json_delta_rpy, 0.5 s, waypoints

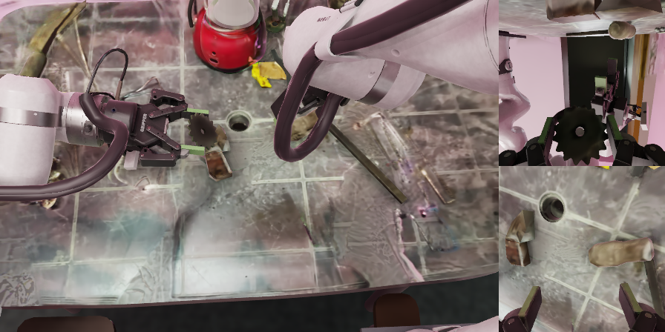R 439 -140 96, -3 30 -95, 35 -89 -29, 91. L 394 35 138, -11 -99 -8, 99 -11 -1, 65. Camera -7 -4 854, 42 -5 -90, -4 -100 4

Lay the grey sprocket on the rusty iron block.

{"right": {"position": {"x": -50.0, "y": 136.7, "z": 82.1}, "rotation": {"roll": 25.4, "pitch": 12.9, "yaw": -22.8}}, "left": {"position": {"x": 0.0, "y": 0.2, "z": -0.2}, "rotation": {"roll": 0.0, "pitch": -0.3, "yaw": -0.1}, "grip": 0.28}}
